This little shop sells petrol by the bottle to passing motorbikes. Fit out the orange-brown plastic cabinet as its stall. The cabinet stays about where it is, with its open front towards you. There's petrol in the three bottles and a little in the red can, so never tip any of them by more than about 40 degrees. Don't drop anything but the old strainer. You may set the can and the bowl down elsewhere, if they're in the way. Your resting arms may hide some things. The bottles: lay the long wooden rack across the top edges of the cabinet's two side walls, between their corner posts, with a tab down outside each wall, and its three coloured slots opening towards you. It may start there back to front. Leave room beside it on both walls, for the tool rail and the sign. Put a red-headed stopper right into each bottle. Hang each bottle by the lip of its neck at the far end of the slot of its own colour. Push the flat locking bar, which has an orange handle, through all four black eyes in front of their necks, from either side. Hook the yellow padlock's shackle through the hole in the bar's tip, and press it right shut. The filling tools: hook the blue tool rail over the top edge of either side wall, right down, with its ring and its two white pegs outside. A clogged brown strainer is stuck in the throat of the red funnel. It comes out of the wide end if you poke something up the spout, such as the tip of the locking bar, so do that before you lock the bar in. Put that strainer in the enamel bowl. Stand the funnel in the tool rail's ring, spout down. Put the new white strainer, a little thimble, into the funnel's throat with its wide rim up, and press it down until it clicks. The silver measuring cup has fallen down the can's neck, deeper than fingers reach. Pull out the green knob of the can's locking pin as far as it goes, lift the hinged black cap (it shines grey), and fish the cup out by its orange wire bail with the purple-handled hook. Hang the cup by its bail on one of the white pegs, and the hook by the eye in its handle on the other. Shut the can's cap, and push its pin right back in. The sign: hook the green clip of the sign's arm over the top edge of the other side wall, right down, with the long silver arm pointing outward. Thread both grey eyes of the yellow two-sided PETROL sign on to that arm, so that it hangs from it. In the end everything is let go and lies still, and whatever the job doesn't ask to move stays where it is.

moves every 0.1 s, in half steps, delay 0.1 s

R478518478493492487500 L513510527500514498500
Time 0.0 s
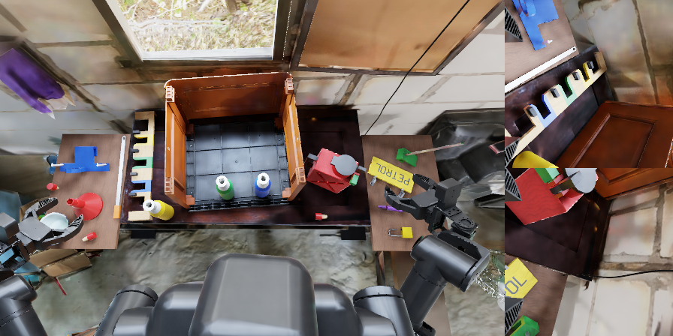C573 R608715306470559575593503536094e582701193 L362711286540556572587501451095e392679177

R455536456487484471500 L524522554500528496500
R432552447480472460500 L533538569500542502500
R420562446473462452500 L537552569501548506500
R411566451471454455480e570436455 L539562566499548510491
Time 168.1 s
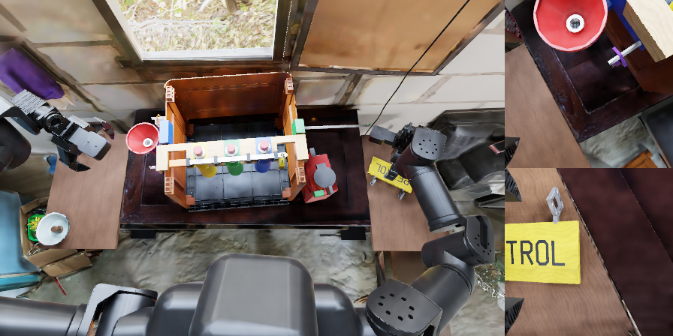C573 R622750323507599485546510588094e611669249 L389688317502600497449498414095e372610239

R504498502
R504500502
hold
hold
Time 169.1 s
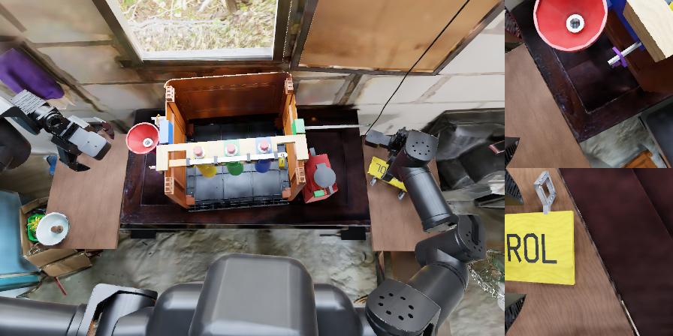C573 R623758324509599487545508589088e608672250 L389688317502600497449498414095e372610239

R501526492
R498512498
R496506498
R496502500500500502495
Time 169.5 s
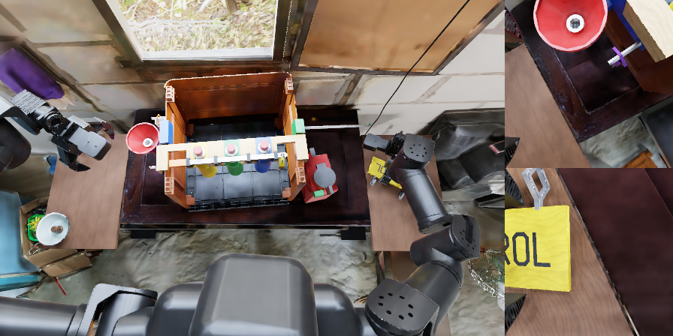C573 R624762323509599486545508589088e607674251 L389688317502600497449498414095e372610239

R498500500500500502495
R498500500500500500493
R500500500500502500495
R500500500500500500460
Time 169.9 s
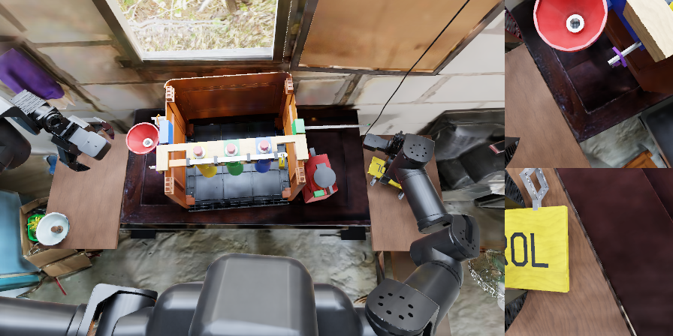C573 R624763323509599486545509589082e607674251 L389688317502600497449498414095e372610239

R498500500500500500460
R498502498500500500460
R498502498500500500460
R498484498500500500460
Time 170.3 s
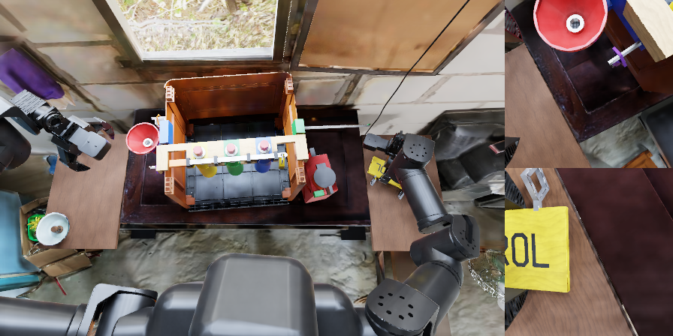C573 R624762323509599486545508589080e607673251 L389688317502600497449498414095e372610239

R498468498
R500456502
R500454504
R501444494502500516490
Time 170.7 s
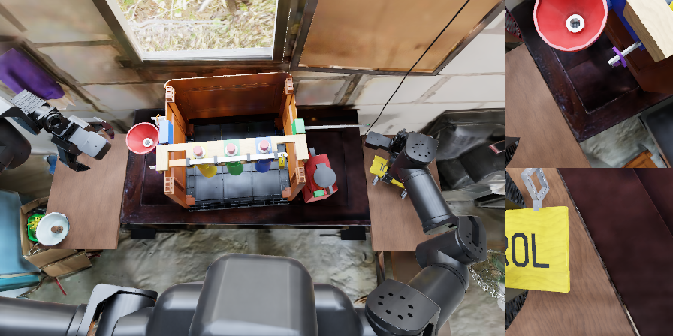C573 R623756322509599486545509589080e610671249 L389688317502600497449498414095e372610239

R502434482505500532490
R508438463509508545490
R499450452508514556490
R497462452507524554490
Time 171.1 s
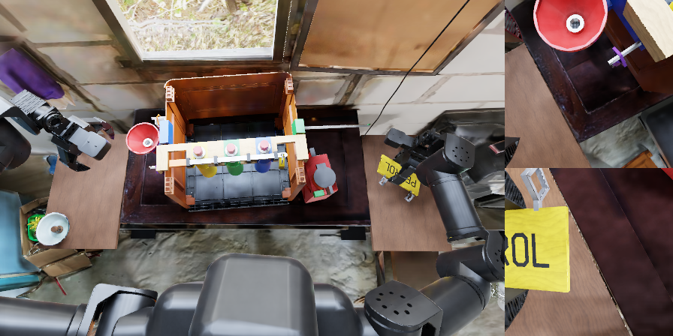C573 R622745317481598490544518588080e617665241 L389688317502600497449498414095e372610239

R492466459507532552490e531470447
R485468469507538550490e523476451
R489468475505540548490
R484470484503542548490
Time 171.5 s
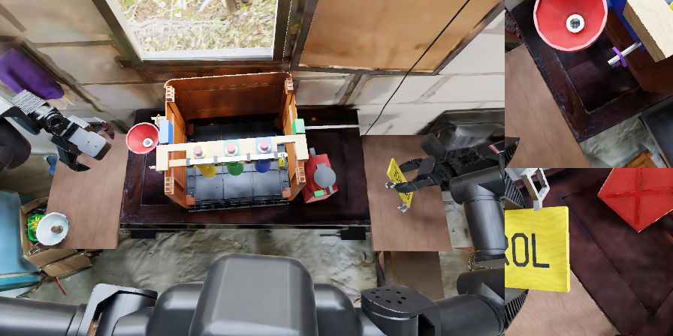C573 R618737310444583504554532578080e623660230 L389688317502600497449498414095e372610239

R485472491500546544490
R484470500500546542490
R482470502500546540490
R483472510498546540490
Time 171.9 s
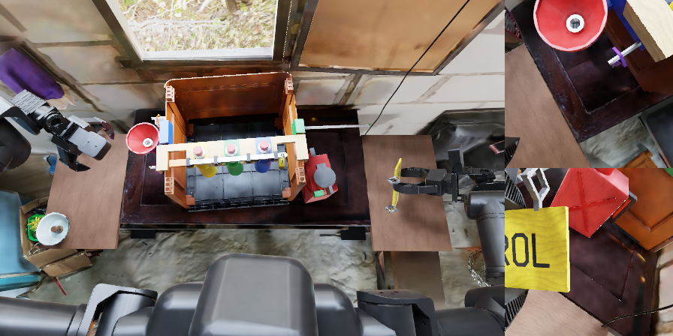C573 R614730310425560528563551559080e625659222 L389688317502600497449498414095e372610239

R483472512496544541490
R482470520496546541490
R484470524496548541490
R485468532496550543490
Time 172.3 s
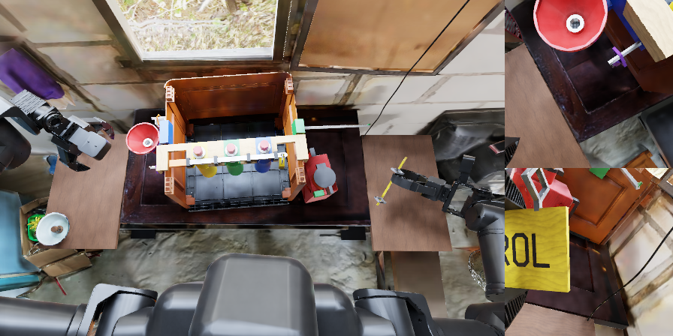C573 R611724314425539553561571535080e624662214 L389688317502600497449498414095e372610239

R486466538494552543490
R489464549495552545490
R492462557495552547490e443588472
R497464571495550547490e433592491
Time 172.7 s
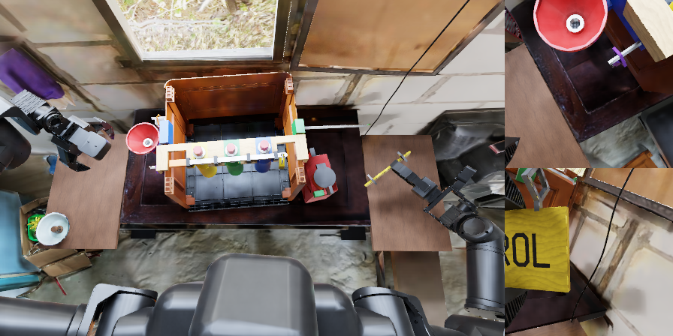C573 R609719323441522578545589509080e617674206 L389688317502600497449498414095e372610239

R500460580497550547490
R508468594497546549490
R510478599497544551490
R502488582498532540490
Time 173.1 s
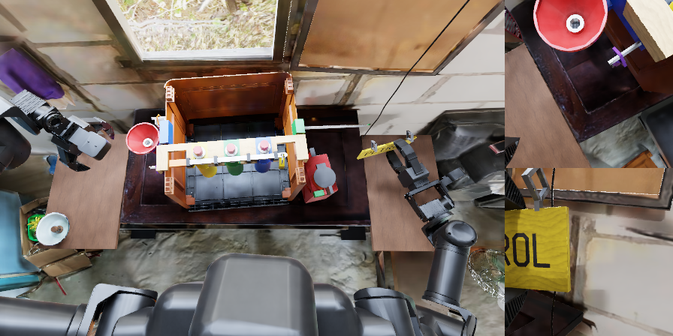C573 R610714339467511594512599493080e603690207 L389688317502600497449498414095e372610239

R488492558501520532490
R493494529502510516490
R495496509503502506490
R500496502
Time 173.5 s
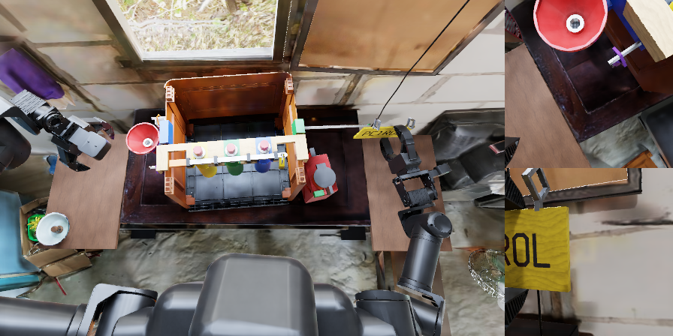C573 R609714349478506597493599492080e595697213 L389688317502600497449498414095e372610239

hold
hold
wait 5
R490500497498500498490
R477500494
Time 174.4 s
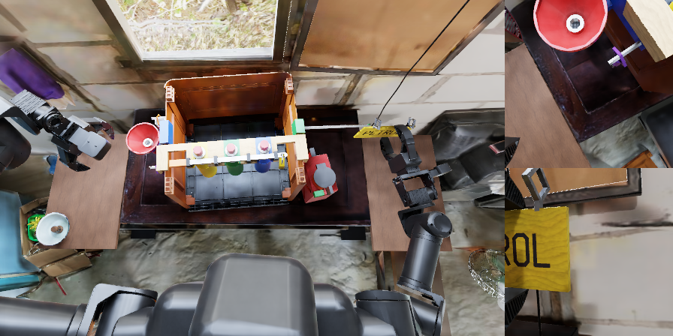C573 R609713349478506597493599492080e595698213 L389688317502600497449498414095e372610239

R471500495
R473500495
R474498497
R474500497
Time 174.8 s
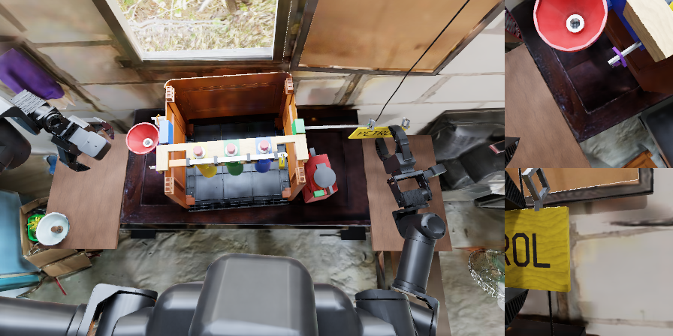C573 R604713349478506597494599492080e592699211 L389688317502600497449498414095e372610239

R484500498
R494500497
R500500498
hold
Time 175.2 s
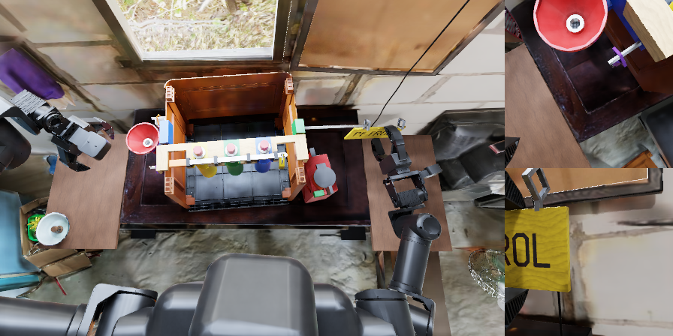C573 R601713348478506597494599492080e590700210 L389688317502600497449498414095e372610239

hold
R484500498
R466498497
R449498495
R443496496
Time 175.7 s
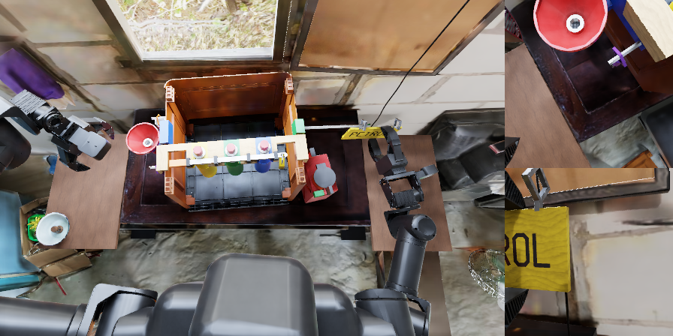C573 R597713348479507597494599492080e588701208 L389688317502600497449498414095e372610239

R441496496
R439494496
R441496496
R441496494e488502483
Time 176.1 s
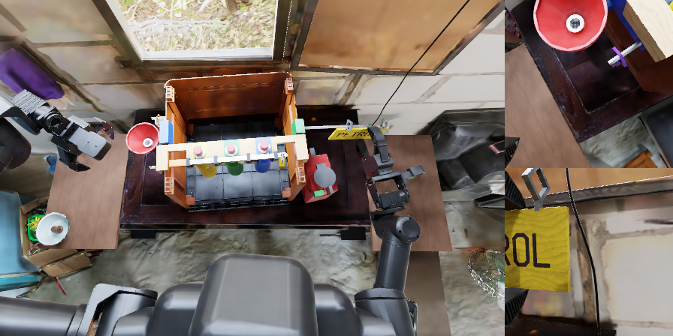C573 R586712347479507597494599492080e582704206 L389688317502600497449498414095e372610239

R463498496e503498488
R482500498
hold
hold
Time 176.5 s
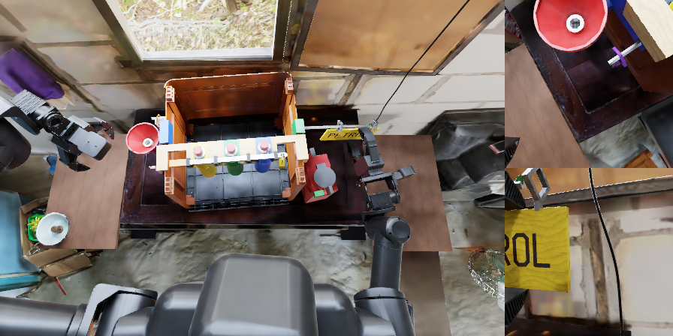C573 R580712347478507597494599492080e580704204 L389688317502600497449498414095e372610239

hold
R492496499
R482494498
R476496496
R478500496e513494493
R480500498e519492492
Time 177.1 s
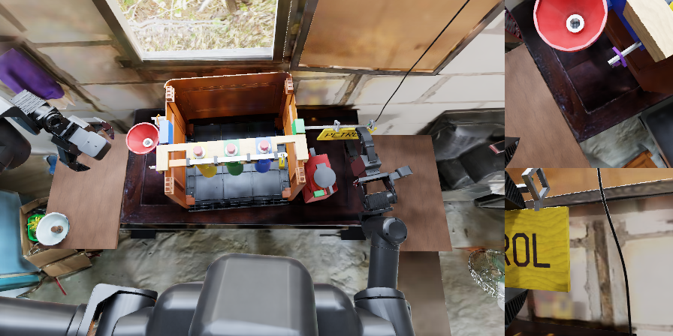C573 R577711346479506598493599492080e579704203 L389688317502600497449498414095e372610239

R478500498
R484500498
R494500499
hold
